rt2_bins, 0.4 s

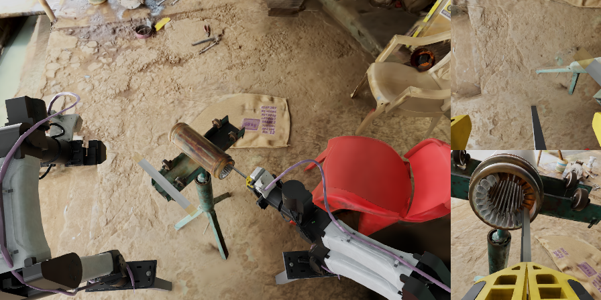R 235 -108 852, 71 64 -30, 70 -68 21, 0. L 272 357 992, 42 0 -91, 1 -100 0, 94. Camera -92 -19 1583, 52 -2 -86, -6 -100 -1

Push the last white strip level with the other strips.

0 131 130 128 128 128 128 255 128 128 128 128 128 128 0
